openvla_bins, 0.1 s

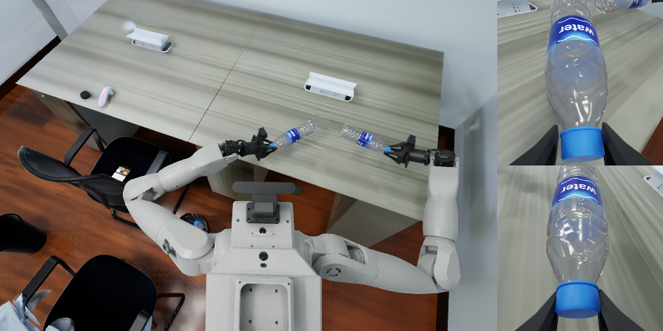R 628 -67 1185, -75 -22 62, 53 -77 36, 31. L 112 -89 1212, 88 -11 46, 38 75 -54, 36. Camera 1142, -2 -47 -88

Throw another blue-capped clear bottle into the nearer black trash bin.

121 129 128 129 128 128 0 119 131 128 128 132 132 0
